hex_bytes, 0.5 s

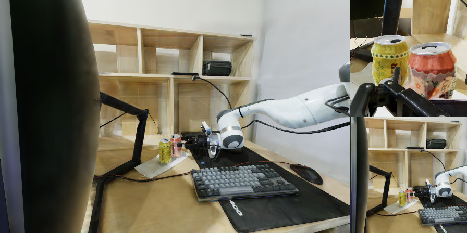R 15 247 616, -99 6 9, 10 2 100, 88. Camera 338, 0 16 99, 100 0 0

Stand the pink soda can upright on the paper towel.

C0B7EC605800800800002
